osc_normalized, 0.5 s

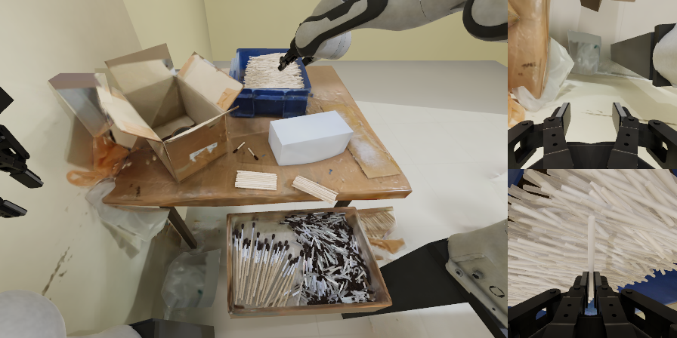R 838 -178 160, 51 31 -80, -51 86 1, 6. L 246 471 287, 0 0 -100, -100 6 0, 46. Camera -5 150 561, 61 -15 -78, -23 -97 0

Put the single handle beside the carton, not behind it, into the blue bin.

[0.001, 0.000, -0.079, 0.000, 0.000, 0.000, 1.00, 0.000, 0.000, 0.000, 0.000, 0.000, 0.000, -0.08]
